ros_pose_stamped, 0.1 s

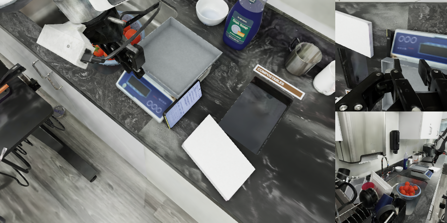R 347 -481 207, 14 -37 -92, 2 93 -37, 32. Camera 135 -717 672, 35 22 -91, 63 -78 6
pose: {position: {x: 0.3473, y: -0.4812, z: 0.2071}, orientation: {x: -0.001, y: 0.979, z: -0.191, w: 0.070}}
gripper: {position: 0.0320}

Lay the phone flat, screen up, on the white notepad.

pose: {position: {x: 0.3589, y: -0.5159, z: 0.1788}, orientation: {x: 0.000, y: 0.977, z: -0.202, w: 0.074}}
gripper: {position: 0.0323}
